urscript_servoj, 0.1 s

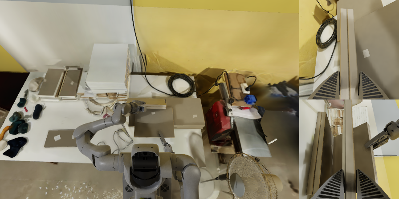R joints -110 -4 3 -111 -100 19 -45, 298 -110 131, 92 39 7, -7 -3 100, 28. L joints 8 51 50 -147 27 65 -74, 489 23 254, 47 -40 -79, -83 9 -55, 44. Camera -145 -12 1454, 50 -1 -86, 0 -100 1
servoj([-1.9150, -0.0628, 0.0519, -1.9451, -1.7450, 0.3370, -0.7855]) # right
rq_move(196) # right
servoj([0.1331, 0.8825, 0.8674, -2.5590, 0.4632, 1.1341, -1.3001]) # left
rq_move(161) # left

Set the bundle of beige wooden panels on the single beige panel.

servoj([-1.9170, -0.0171, -0.0248, -1.9485, -1.8185, 0.2798, -0.7659]) # right
rq_move(255) # right
rq_move(248) # left
